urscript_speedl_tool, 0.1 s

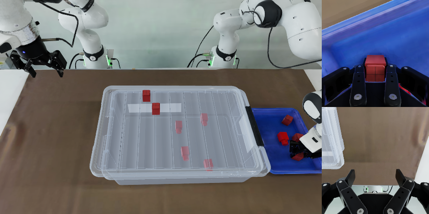R -370 532 519, -1 100 8, -100 -1 -4, 88. L 620 868 383, 0 100 0, -94 0 33, 32. Camera 886, 2 80 59, 100 -3 0

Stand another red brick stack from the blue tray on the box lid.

speedl(in_tool([0.000, 0.000, 0.000, 0.00, 0.00, 0.00]), a=5) # right
rq_move(0) # right
speedl(in_tool([0.001, 0.101, -0.189, 0.01, 0.00, -0.07]), a=5) # left
rq_move(255) # left
